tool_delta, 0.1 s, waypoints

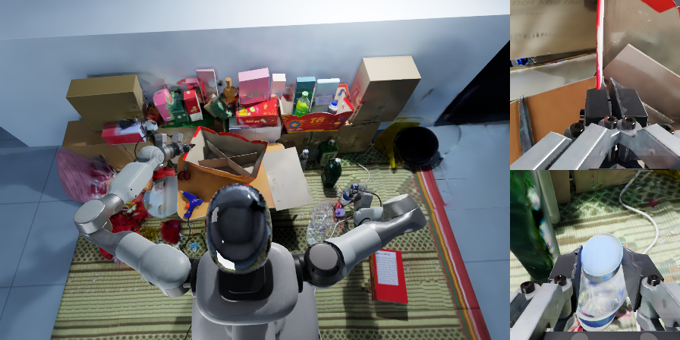R 520 1384 610, 15 57 81, 98 0 -18, 29. L -344 1192 765, 41 67 62, 91 -29 -29, 3. Camera 1599, -2 89 46, 100 2 0

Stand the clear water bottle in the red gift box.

R499500500500500500471 L501501500500500500497
